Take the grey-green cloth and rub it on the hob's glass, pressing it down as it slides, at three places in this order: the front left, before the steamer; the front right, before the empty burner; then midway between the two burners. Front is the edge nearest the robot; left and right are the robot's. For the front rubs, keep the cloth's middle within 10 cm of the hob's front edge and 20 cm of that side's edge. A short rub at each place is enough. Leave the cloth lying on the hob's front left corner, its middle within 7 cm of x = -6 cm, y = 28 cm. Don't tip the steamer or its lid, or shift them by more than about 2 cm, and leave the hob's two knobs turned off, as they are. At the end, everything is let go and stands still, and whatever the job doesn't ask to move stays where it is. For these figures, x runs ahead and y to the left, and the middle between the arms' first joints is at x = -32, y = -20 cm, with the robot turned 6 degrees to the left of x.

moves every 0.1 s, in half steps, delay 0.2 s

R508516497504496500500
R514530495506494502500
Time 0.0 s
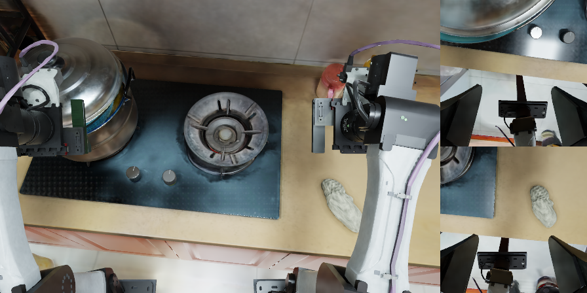C564 R562655323500586550600501497087 L426648325500588548600500500087

R523548488514488503500
R529546490524482502500
R530544494532478502500
R528544504536474501500
R529548510536472501500
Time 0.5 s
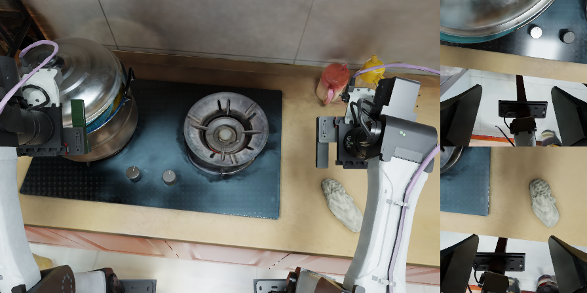C564 R567669317497587549600505499087 L426648325500588548600500500087

R531550510536470501500
R521528515534472500500
R519526515534472498500
R521530513536470497500
R526546504534472500500
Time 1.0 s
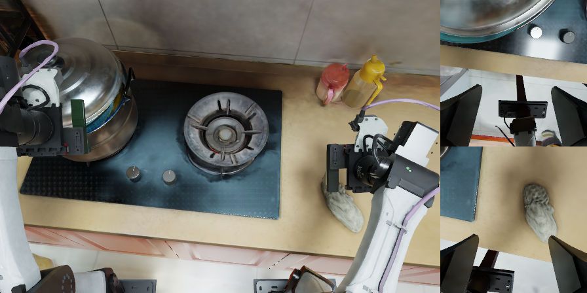C564 R573683316488580558599508509087 L426648325500588548600500500087

R521532507530476498500
R519530511532472498500
R523536510534472498500
R530554502532472500500
R518544505526474500500
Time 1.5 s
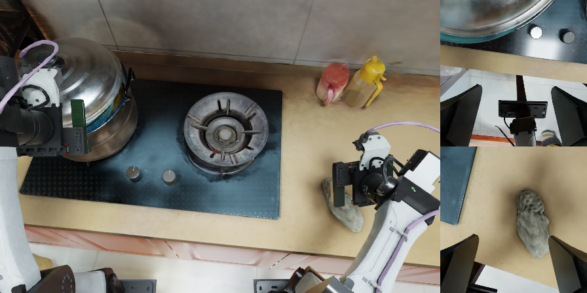C564 R579694314481572567598508519087 L426648325500588548600500500087

R517538509526474500500
R515530511528476500500
R516534505526478502500
R510530503522480502500
R504520506522482500500
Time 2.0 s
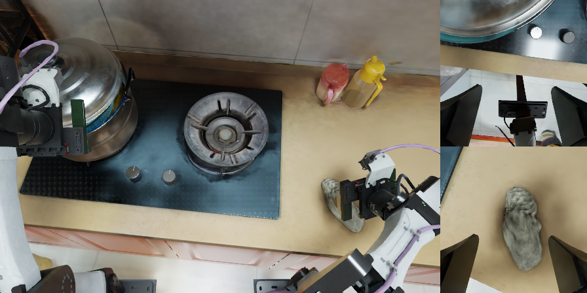C564 R585706313473565571595507529087 L426648325500588548600500500087

R501512508518486501500
R498510506516488503500
R496508504514490505500
R496508502512492505500
R494508502513492507500
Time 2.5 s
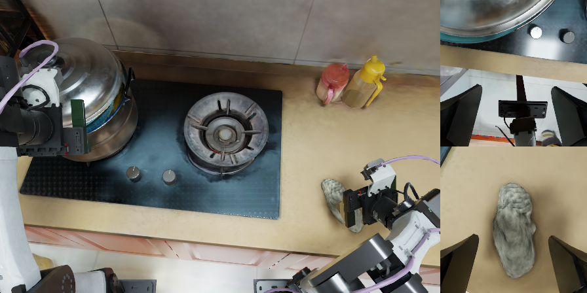C564 R588711313470561573593503536087 L426648325500588548600500500087

R494508502513492507500
R494508502511492507500
R490502503511494507500
R488496503509496507500
R488492503509496507500
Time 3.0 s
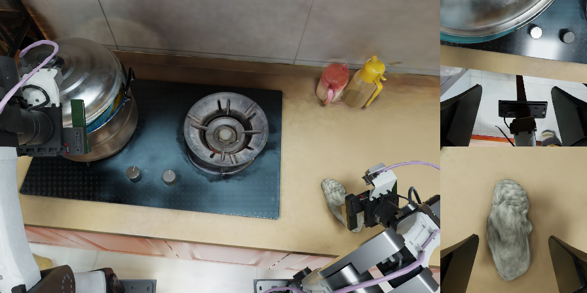C564 R589714313468559574592502539087 L426648325500588548600500500087

R486494503507498508500
R486494503507498510500
R486494503507498510500
R486494501505498510500
R488496499503500508500
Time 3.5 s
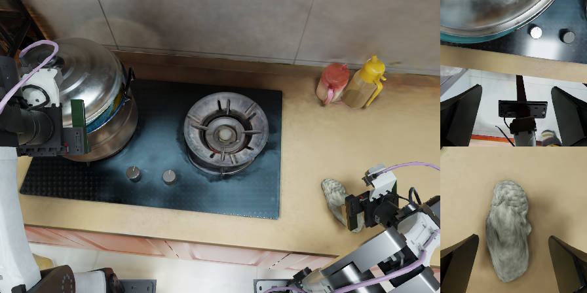C564 R589713313467557575592501540087 L426648325500588548600500500087

R490498497500500506500
R490500497
R492502497
R494502496
R496500498
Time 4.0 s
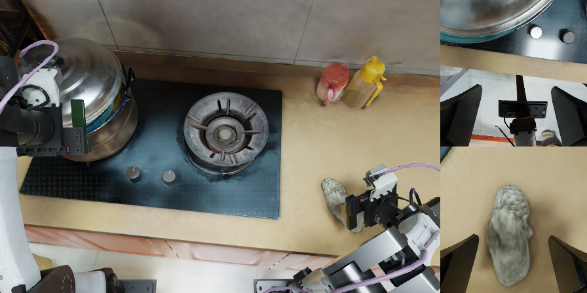C564 R588713314465555576592502540087 L426648325500588548600500500087

hold
hold
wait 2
R502516500500500500491
R504532498500500500491
R506546500500500498485
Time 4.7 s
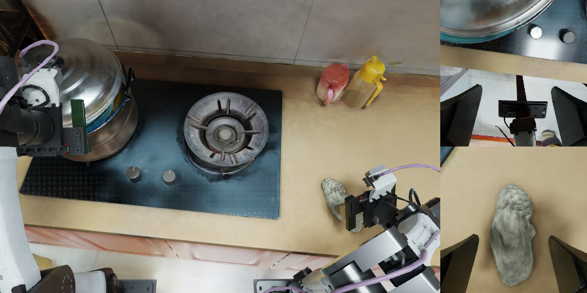C564 R587713313465555576592504540084 L426648325500588548600500500087

R514552505502500496490
R521548509503500492494
R525546510505500488500
R525540510505500488500
R523540508505500488500
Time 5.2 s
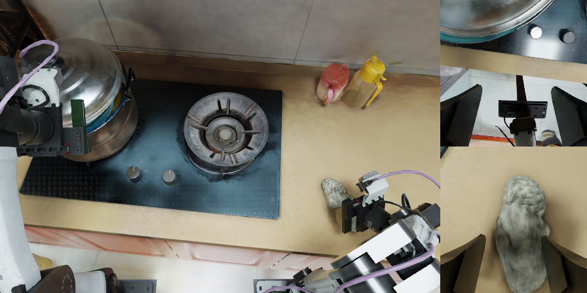C564 R585722312462555574591509540070 L426648325500588548600500500087

R518540503501500492500
R512538499500500494500
R510530495
R508524495
R508518495496502496475
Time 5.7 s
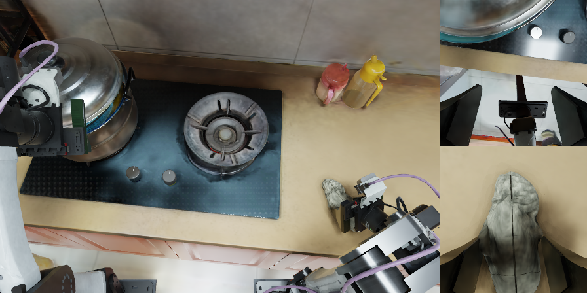C564 R587726314463553576591504541070 L426648325500588548600500500087

R508518495496502496475
R508516495496502496484
R508516493494502496500
R508516493494502496500
R506516494494502498500
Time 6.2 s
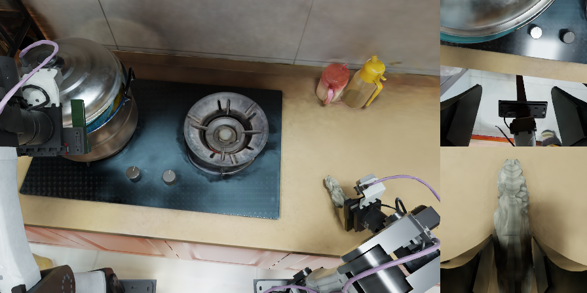C564 R587726314464553577591503541045 L426648325500588548600500500087

R507504487496502498514
R509492479498502500514
R508480471502502502509
R504470470502500502500
R501470480
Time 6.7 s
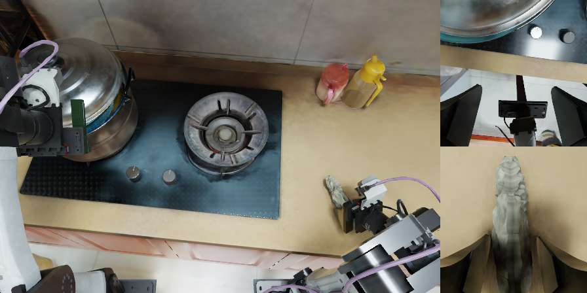C564 R589726312465552578592503539058 L426648325500588548600500500087

R497472492
R500472500504496500500
R504472504506496498500
R504472506
R507472508
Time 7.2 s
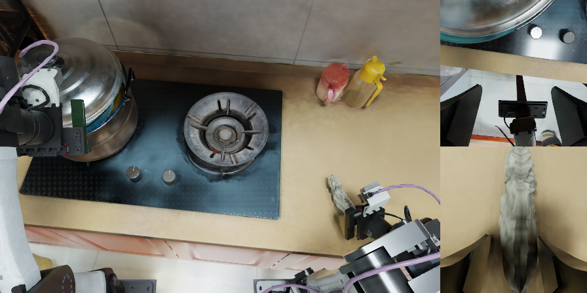C564 R588726309464552577592505539058 L426648325500588548600500500087

R507474508
R504478506
R502484506
R502486506
R502492506
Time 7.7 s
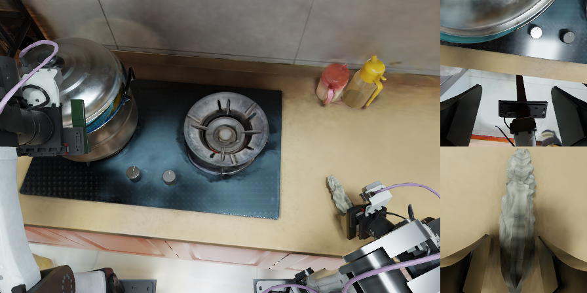C564 R588724309463552577591504540058 L426648325500588548600500500087

R502494506
R502496504
R502498502
hold
hold
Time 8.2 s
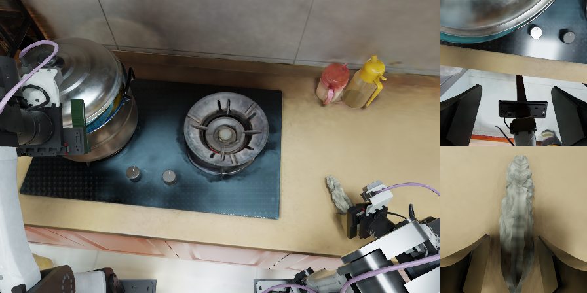C564 R588723309463551578591504541058 L426648325500588548600500500087

hold
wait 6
R502500502500500500460
R502502500500500500460
R502500500500500500460
R502500502500500500476
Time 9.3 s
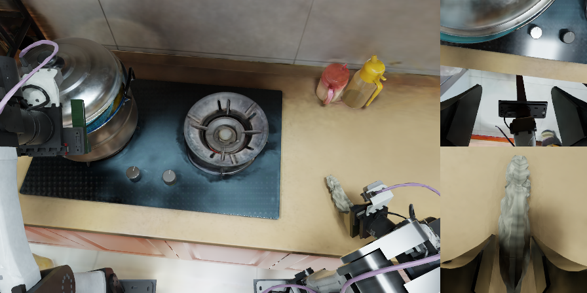C564 R588723309463551578591503540025 L426648325500588548600500500087

R500500502500500500476
R500500502500500500476
R500480502
R500460502
R498422500
R492396497
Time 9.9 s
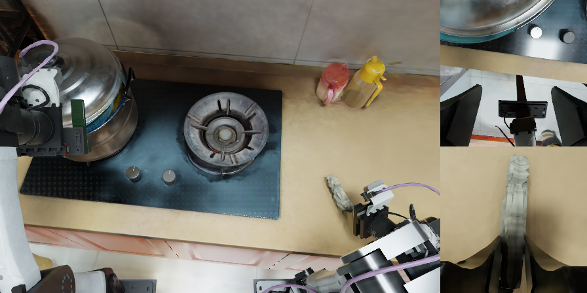C564 R590721310465551579591501540025 L426648325500588548600500500087

R483422493495500508490
R475462490493500515490
R469500486491500519490
R473508488493500517490
R479508491495500512490
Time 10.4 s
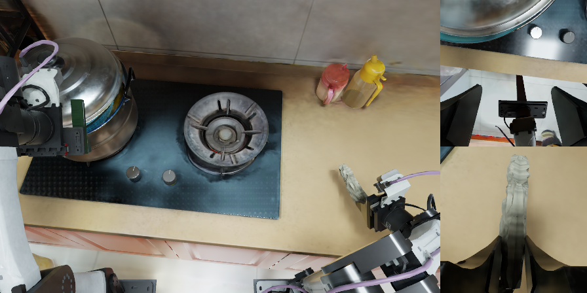C564 R591707311466551579591498540025 L426648325500588548600500500087

R483508493495500510490
R486508495497500508490
R490508497496500506490
R492508497
R494508498
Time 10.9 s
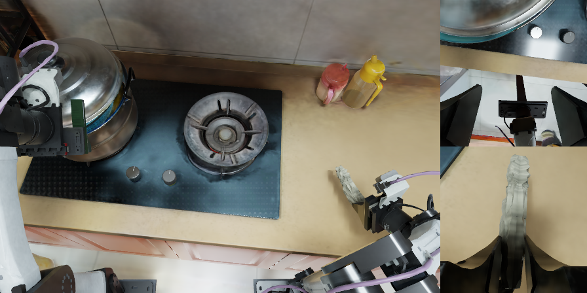C564 R590707310465551579591501540025 L426648325500588548600500500087

R496508498
R496508498
R496506498
R498504498
hold
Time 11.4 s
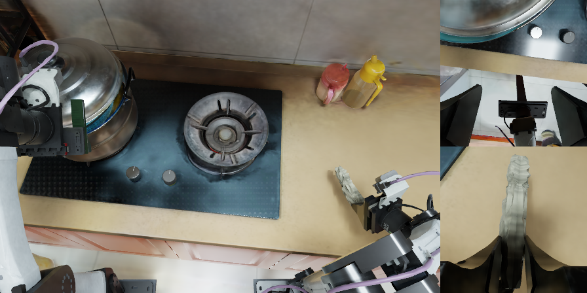C564 R589707310464551578591503540025 L426648325500588548600500500087

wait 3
R484498501
R466494502500496498490
R440486504502494498490
R430472509505490490490
R429468511505490488490
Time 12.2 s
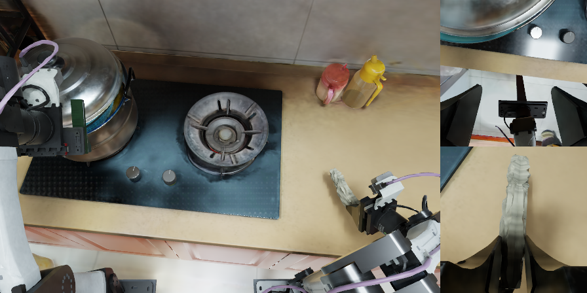C564 R583709309460551577591507542025 L426648325500588548600500500087

R429468513505492490490
R431472513505492490490
R431474513505494490490
R455478513505498490490
R457478515507498489490
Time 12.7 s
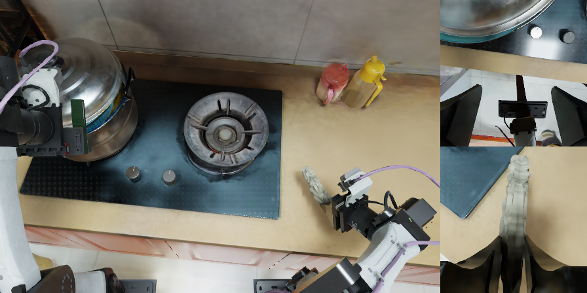C564 R564704310454551573586505551025 L426648325500588548600500500087

R451478518507498491490
R437474519507494489490
R457474519509500489490
R462474523509502489490
R456476525509502491490
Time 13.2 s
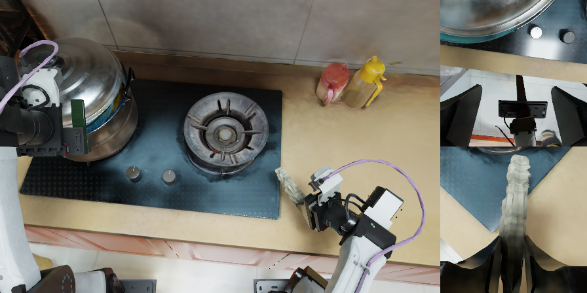C564 R548702309448551568581505559025 L426648325500588548600500500087

R440472528511498489490
R462470531515504491490
R464472535517508491490
R459474539517510491490
R439470541519504491490
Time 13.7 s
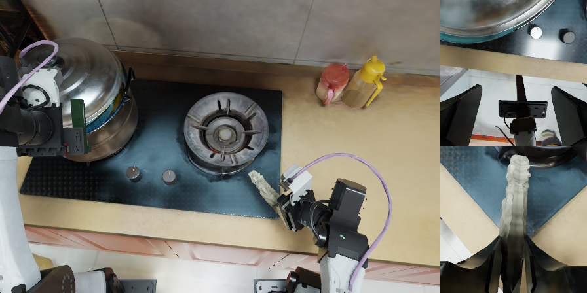C564 R535701308444554563577506564025 L426648325500588548600500500087

R461466545524508494490
R464464553526514496490
R456464555528512496490
R430462553530506498490
R450456556530510502490
